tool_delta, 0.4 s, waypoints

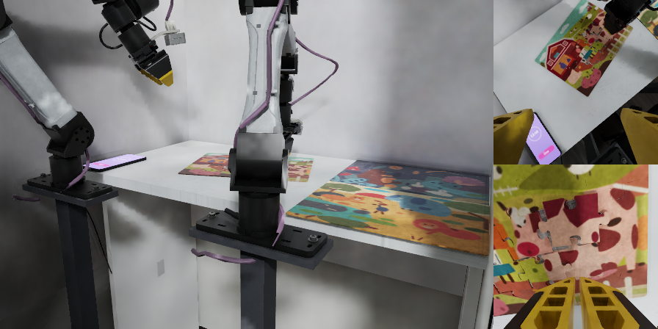R 71 224 926, -2 100 8, 89 5 -45, 4. L -195 40 948, 51 84 19, 37 -2 -93, 94. Camera 260, 0 25 97, 100 0 0

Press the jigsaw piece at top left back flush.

R492500506499497500499 L509498497501503501501
